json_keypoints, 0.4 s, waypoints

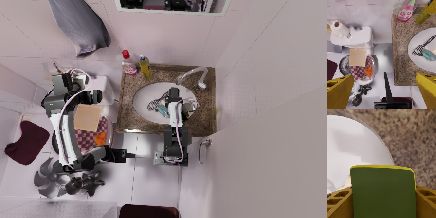R 275 -244 198, 1 -37 -93, -94 -33 12, 64. L 281 236 460, 47 -1 -88, 1 -100 2, 94. Camera 15 -142 1248, 26 1 -97, 6 -100 0
{"right": {"points": [273.4, -199.7, 309.1, 314.5, -230.6, 192.8, 235.3, -258.1, 202.7]}, "left": {"points": [224.6, 237.3, 565.5, 281.9, 179.1, 460.7, 280.4, 293.5, 458.7]}}

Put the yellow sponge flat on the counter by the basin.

{"right": {"points": [262.8, -218.9, 315.5, 285.3, -261.0, 203.2, 243.0, -272.3, 207.6]}, "left": {"points": [234.0, 219.6, 547.4, 286.6, 162.0, 441.0, 290.8, 271.5, 440.3]}}
